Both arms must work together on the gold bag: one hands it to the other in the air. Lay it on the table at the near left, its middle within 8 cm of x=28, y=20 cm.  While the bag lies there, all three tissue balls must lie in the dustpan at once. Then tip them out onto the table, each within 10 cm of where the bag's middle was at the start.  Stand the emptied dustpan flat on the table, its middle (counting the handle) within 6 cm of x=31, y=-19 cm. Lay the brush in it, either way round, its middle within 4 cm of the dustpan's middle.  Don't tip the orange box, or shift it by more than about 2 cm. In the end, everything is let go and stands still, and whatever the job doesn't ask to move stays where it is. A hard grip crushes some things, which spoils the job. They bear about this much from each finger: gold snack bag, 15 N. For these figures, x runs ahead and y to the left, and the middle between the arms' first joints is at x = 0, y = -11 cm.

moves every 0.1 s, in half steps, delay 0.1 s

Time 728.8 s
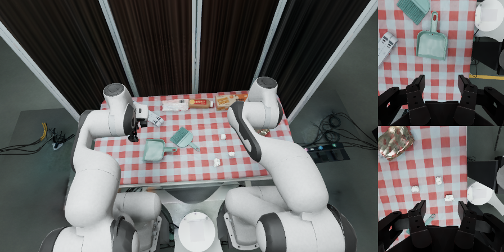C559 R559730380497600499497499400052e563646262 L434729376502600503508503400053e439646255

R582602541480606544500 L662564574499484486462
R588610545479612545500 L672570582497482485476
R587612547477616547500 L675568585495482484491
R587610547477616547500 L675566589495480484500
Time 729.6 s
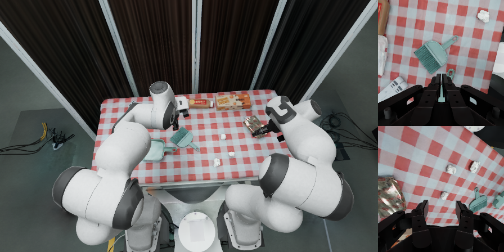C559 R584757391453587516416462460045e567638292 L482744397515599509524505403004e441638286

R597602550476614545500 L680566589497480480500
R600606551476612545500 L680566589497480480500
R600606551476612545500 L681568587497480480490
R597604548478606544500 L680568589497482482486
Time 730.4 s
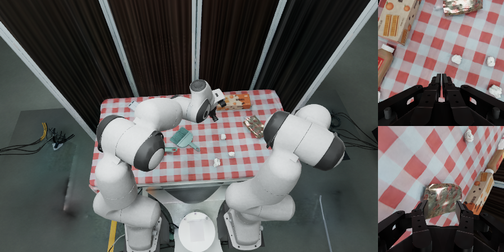C559 R607781403456571554446430548045e577644324 L529759417529595513539501408004e452646325

R522518516496522511500 L657584591502482486496
R512508513498512507500 L646592586502482486514
R507504510499508506500 L639598584504482485500
R505504506499506506500 L625596579503482488500
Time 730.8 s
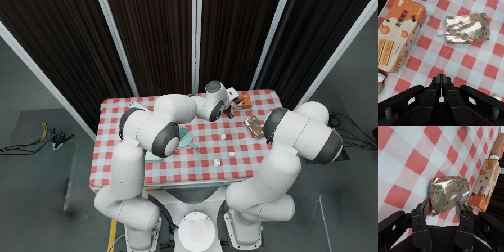C559 R611785405460571557457430557045e578646330 L555770429536592517547497412008e464661341

R505506506499506506500 L615592574503484488491
R504506505 L590572561504486492486
R502506503 L570554551505490494487
R501506502 L543532538505492496500
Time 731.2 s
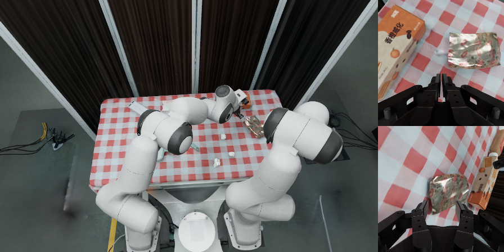C559 R612785405460571558459429558045e578646330 L570782437540589519553495415004e474675350

R500504503 L525516527503494498500
L511508519
L505504514
L503506508
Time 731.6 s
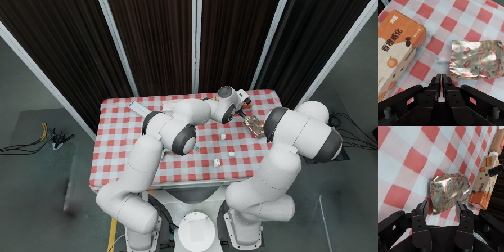C559 R612786406459571558460429558045e579647331 L574784439542589521554494416004e477680351

L502508506
L502510506
L504508505
L505506504
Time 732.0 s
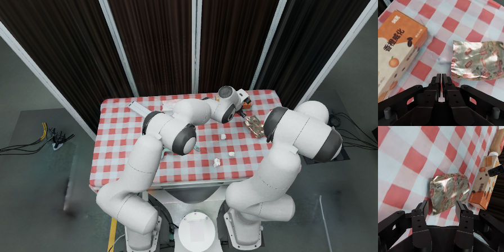C559 R612786406459571558460429558045e579647331 L574784440541589522555495417004e477680352

L504504502
hold
hold
hold
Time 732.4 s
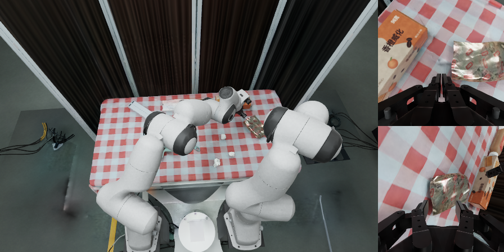C559 R612786406459571558460429558045e579647331 L574785440541589522555495417004e478681352

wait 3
R500504500504500502500 L503502500
R500512503509498506500 L510506503
R498528507520498513500 L525518507
R502548509527496517500 L540530513
R503564510526494515500 L549542516498498501496
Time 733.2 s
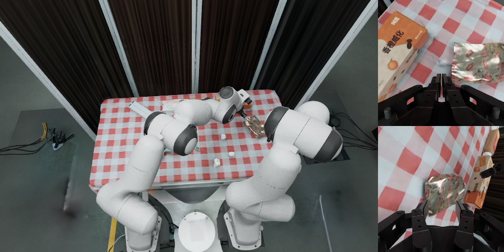C559 R610785407456565562464424554045e580648333 L576785441541588523555496417004e479683352

R505574514524494512500 L551550519498498501514
R501570519515494507500 L546552518
R497558522508496501500 L537552520
R493544525504496499500 L525544517497498502491
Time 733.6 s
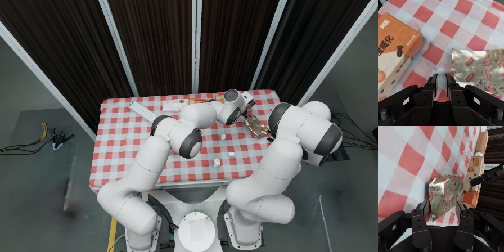C559 R610793408451554569470416545045e587655341 L582792443541588524556496417016e483691353

R491528524 L516538515497498502486
R489520523 L508530511497500502487
R489516523 L506524508
R487518522503496498500 L502518503
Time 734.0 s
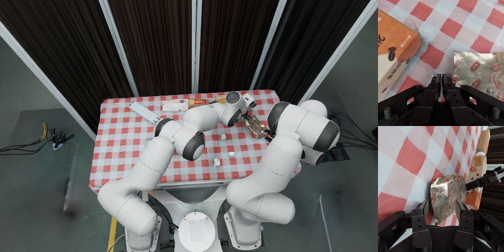C559 R609796411450553569471415544045e588658345 L585797444541588524557496418004e486698354

R483520525 L501516502
R480520527503496498500 L500512500
R480520530 L500510500
R477520532 L500508500
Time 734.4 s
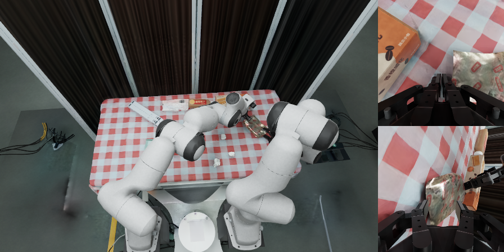C559 R607796414450551570472414543045e588658345 L585799445541588524557496418004e486700354

R475520533 L500508500
R473520535 L500508497
R472522536499496496500 L502508496
R469520538500496497500 L502508493
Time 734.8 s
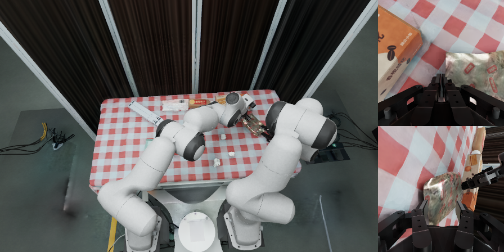C559 R604796419450549571472413541045e587659347 L584800446541588525557496418004e486701354

R466518542 L506510491
R464512542506496501500 L509510486
R462506543510496503500 L511512482496502501496
R464500539516496508500 L515510477493504500514
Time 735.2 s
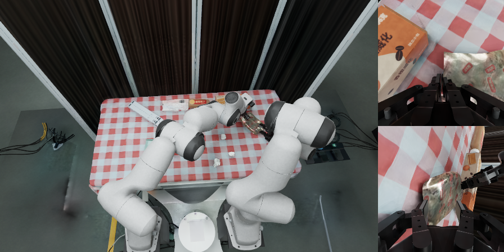C559 R602796422450548572473412540045e586660348 L583800448540588526558498418004e486701355

R465494536521494512500 L517510473493504500500
R468494531521494512500 L515494467492504499500
R470492530521492512500 L516482458492504499491
R475506521512494506500 L508462454492504499486
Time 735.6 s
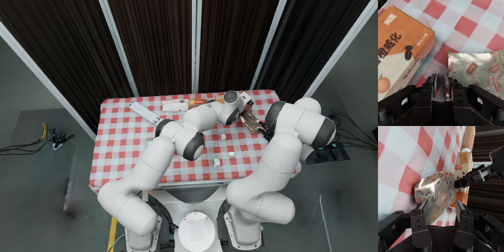C559 R601793424448541575478409535045e587661348 L581799450539588527558499419018e486701355

R483514515507494502500 L495442456492504499487
R490518507 L481438464492504499500
R494520505 L475442466490502500500
R495520504 L476460468490502500500
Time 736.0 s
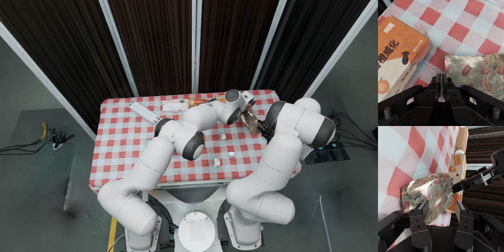C559 R598792426446536576480407530045e588662349 L583795448540588527557499418004e485698354

R498518501 L479478471491502502496
R499516498 L481492471491502502514
R500514497 L485498473491502502500
R500510497 L487498475491502502500
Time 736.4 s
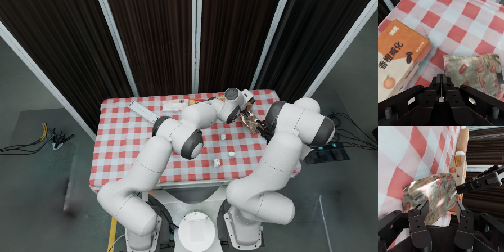C559 R598793427445535576480406528045e589663350 L582790447540588527557499418008e484693353

R500506497 L489494478491502502491
L489492481493502500486
L492490486494502499487
L494494492
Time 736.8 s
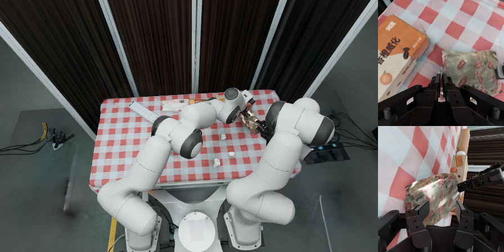C559 R598794427445535576479406528045e589664351 L581791445540588525557497418005e483692353

L496498495
hold
L503504500
L504504502
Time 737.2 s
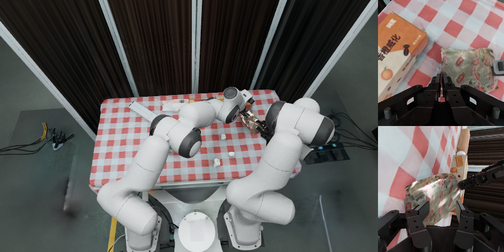C559 R598794427445535576479406528045e589664351 L580789444540589523557496418004e482689353

L505502504
L504502505
L504502505
L504502505
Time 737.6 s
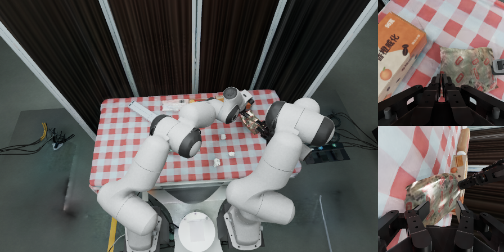C559 R598794427445535576479406528045e589664351 L580790444540589523556496417004e482689353

L504502505
L504502505
L504502505
L504502505
L504502505
R500492500498500497500 L501498504
R500488500494500495500 L497496502
R500474500486500488500 L488486497
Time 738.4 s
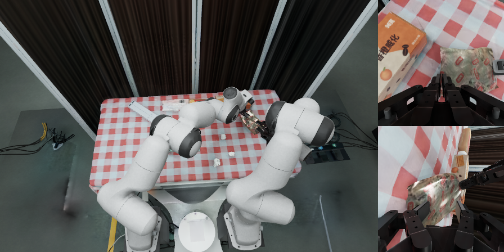C559 R598795426445536575479407529045e589664351 L580790444540589523556496417004e482689353

R499462498478500484500 L480478493
R499446496470500480500 L470468487
R497430490467498479500 L464462482
R502424476470498483500 L465462476
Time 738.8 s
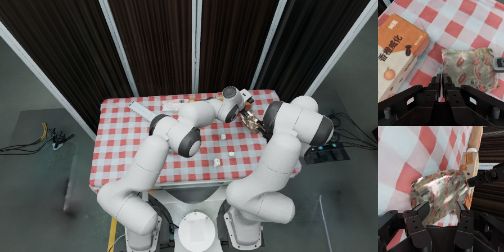C559 R600795426450549572471413539045e585660348 L579788445541588523556496418004e481688353

R510426463474498485500 L465466473
R522440442477498489500 L474476475
R531454427481498491500 L479484478
R533464426484500495500 L483490480
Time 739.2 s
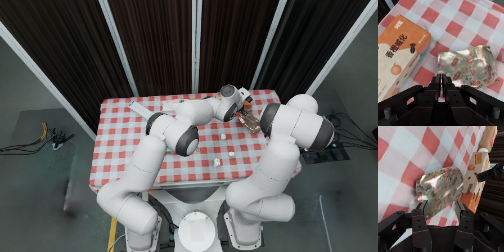C559 R603790423456563564462422550045e580653341 L576785444541588523556496418004e479684352

R531470430485500496500 L485492483
R519470449489500498500 L487492485
R510468463492498499500 L488492487
R500466480 L489494488
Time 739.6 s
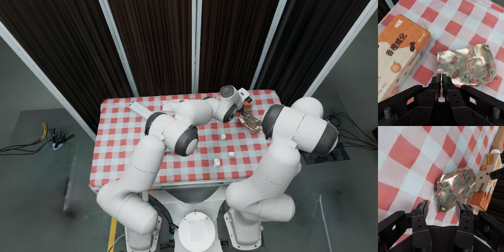C559 R609790413460570559458429556045e580650337 L575784443541588523556496418004e479683352

R493466490 L492498493
R489466496 L498500497
R489466496499500506500
R489466496499500506500 L504504502
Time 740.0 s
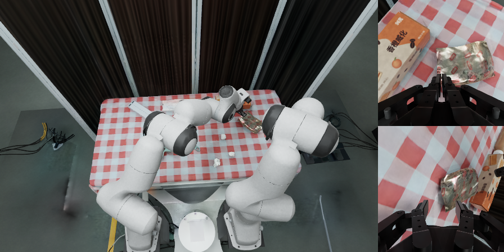C559 R611790411461572558457430557045e579649335 L574783441540589523556496417004e478680351

R489466496499500506500 L504504505
R490468497 L504504505
R492474499 L504504505
R493486500 L504504505
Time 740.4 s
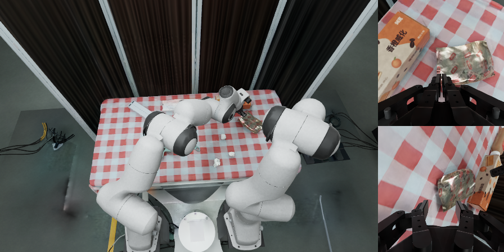C559 R610786411460571557458430558045e579648333 L574783441540589523556496417004e478680351

R494496499 L504504505
R496506501 L504504505
R498508501 L504504505
R500508503 L504504505
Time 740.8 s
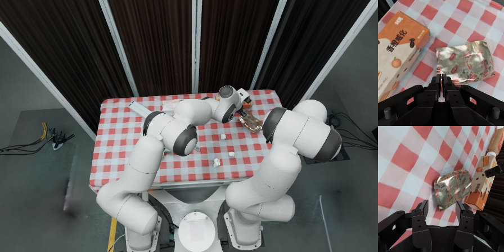C559 R609784410459571558459429557045e578647331 L574783441540589523556496417004e478680351

R502508503 L504502505
R502508503 L504502505
R504508502 L504500505
R505508504 L502500503
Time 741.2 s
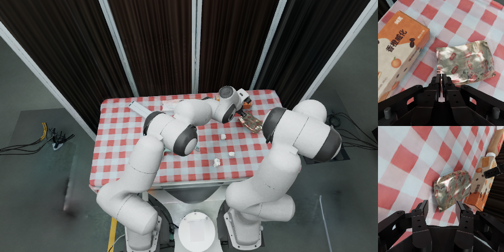C559 R609784410459571558459429557045e578647331 L574784441540589523556496418004e478680351

R505506504
R505504506
R505502506
R505500506
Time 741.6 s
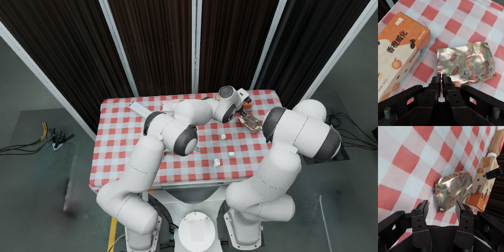C559 R609785410459571557459429558045e578647332 L574784442541588523556496418004e478681351

R502500503
hold
hold
hold
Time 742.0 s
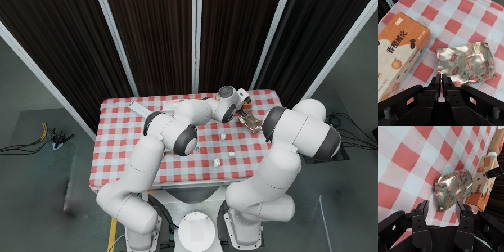C559 R610785410459571557458429557045e578647332 L574784442541588523556496418004e478681351

R498502504501498502500 L506502501498496501496
R498506507505496504500 L510506503498494501514
R497518512508492507500 L522516509497486502500
R499528518513488510500 L529528516496480505500
R503542525517484513500 L537538520495474506491
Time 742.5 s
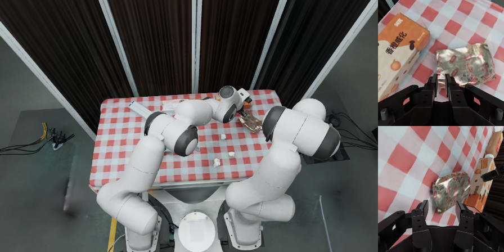C559 R608785411456569557459428556045e579648333 L575784442541588523557496418013e479681351

R507550530521482515500 L542544524495472506486
R509554533522482513500 L538544524495474506487
R509552536522484513500 L529542523498478507500
R508542534520488510500 L517536520499484506500
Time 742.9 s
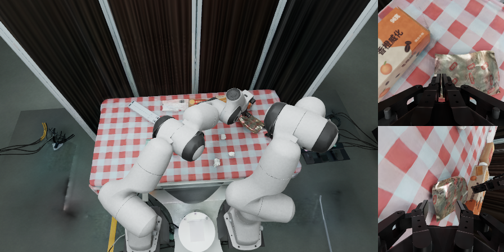C559 R607791414444560557460420545045e584655342 L581790444536590525566495425004e486690350

R507528532516492508500 L506528515498488504500
R507514527512498503500 L500520513498490504496
R507500522511500502500 L496514511498492504514
R507492517510502500500 L494510509498492504500
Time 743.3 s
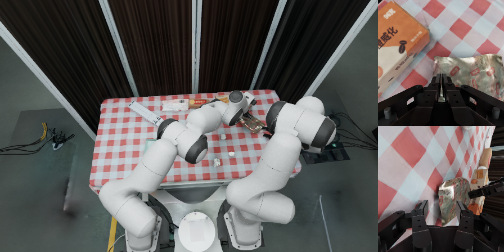C559 R607797416438555556461417540045e588662349 L583795445535590526568495427003e488695351

R505488514510504500500 L495508506500492503500
R506490511509504498500 L494506505500492503491
R506490508509504498500 L495506504500492503486
R506490508507504500500 L495504504500492503487
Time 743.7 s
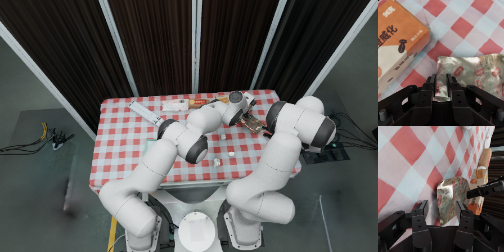C559 R607797417438555556461416538045e589663349 L583797445535590526568495427011e489697351

R505492506506504501500 L496504505500492503500
R502492506 L496502505500492503500
R500494503 L496500505500492503500
R498496501 L496500505500492503496
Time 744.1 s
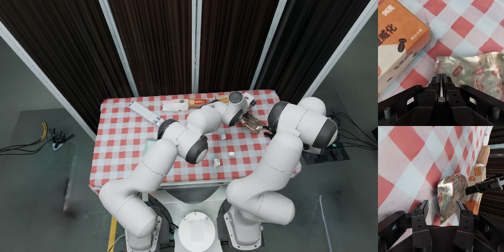C559 R608797418439553559462415537045e590663349 L583797445535590526568495427004e489697351

R497496500 L496500505500492503514
R497496500 L496500505500494503500
hold
L497500500500498503491
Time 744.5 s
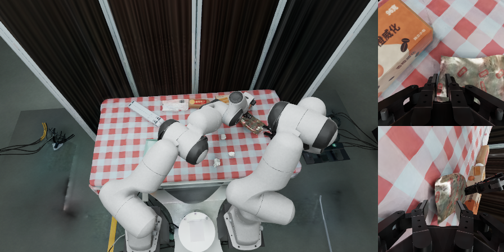C559 R608796419439553559462415536045e590663349 L582797446534590527570495429016e489697351

L499502498500500503486
R498500497 L499500498501500502487
R498500497 L498500501
R498502497
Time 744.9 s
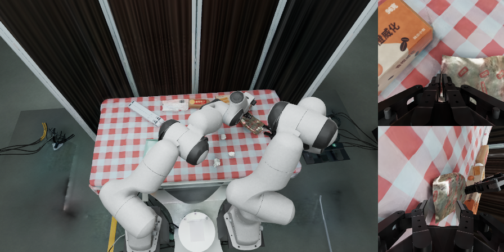C559 R608796419439553559462415536045e590662349 L582797446533591527571495429004e490697350

R498502497
R498500497
hold
hold
hold
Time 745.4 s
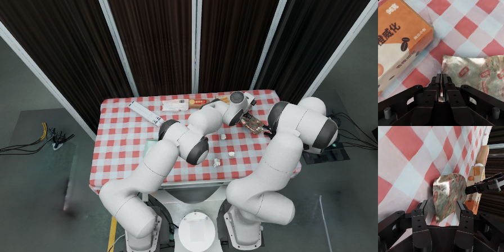C559 R608796418439553559462415537045e590662349 L582797446532591527570496429004e490697350

hold
R498500501
R498502501
R497508502
R494512505
R490514507
R488516511
R486518515
R486520518500500500500
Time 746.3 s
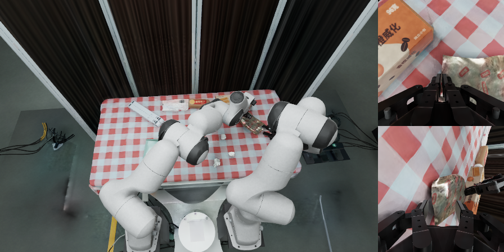C559 R606796419438552559463415536045e590662349 L582797446532591527570496429004e490697350

R486520518
R487522520
R485524521500500500500
R485524521
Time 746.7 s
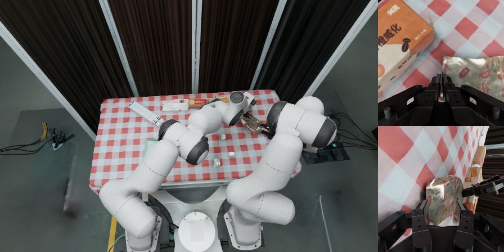C559 R603796421438551560464414535045e589662349 L582797446533590528571496429004e490697350

R487526522
R485526523
R486526525 L500502497
R486526525 L501502494
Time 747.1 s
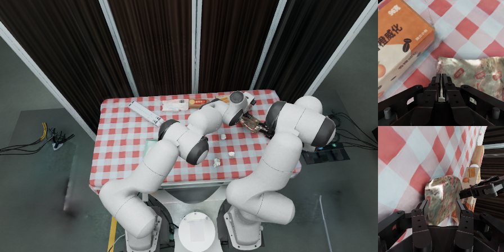C559 R601795423437550560465413535045e589663350 L582797446533590528571496429004e489697350

R489526523 L501502494
R493524520 L501502494
R496524518 L501502494
R497524517 L501502494
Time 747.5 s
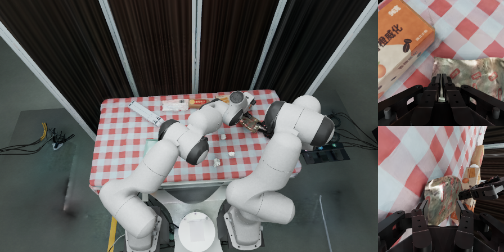C559 R599796424437550560465413535045e588663350 L582797446533590528571496429004e489697350

R499524516 L501502494
R499524516 L499502496
R498524514 L499502496
R500522513 L499502496
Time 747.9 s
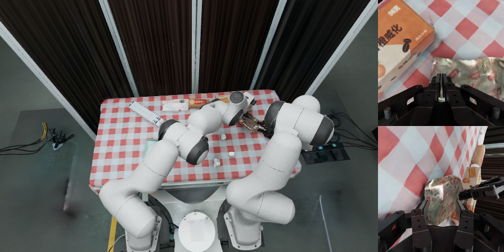C559 R599796425438550560464413535045e588663350 L582797446533590528571496429004e489697350

R500518510 L499502496
R502510503
R509500498
R506500495
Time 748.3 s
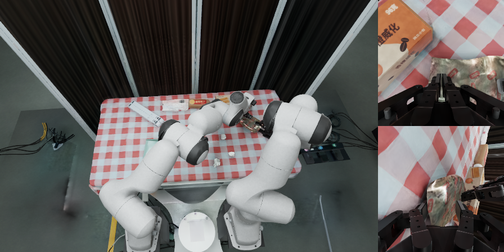C559 R598799427438551559463414535045e587665352 L583797446533590527570496429004e489697350

R506500495
R506500495
R506500495
R506500495
R506500495
R506500495
R506500495
R506500495
R505498496
R505498496
R503496500501502502500
R500496503504502502500
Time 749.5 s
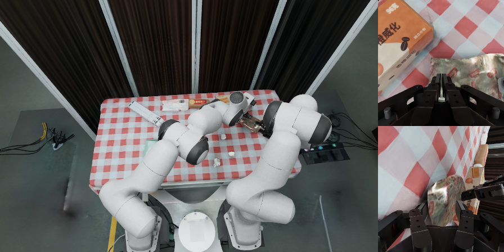C559 R598799427438551559463414535045e588665352 L582797446533590527571496429004e489697350

R496492505505502504500
R493490508508502507500
R490486510509500508500
R487486512510500510500
R484486512512500509500
R484484512512498509500
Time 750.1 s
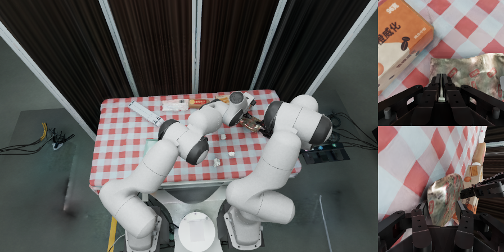C559 R599798427437549561466413535045e588665352 L582797446533590527571496429004e489697350

R484484512510498507500
R482486513509498506500
R481486511508498504500
R481486511508496504500
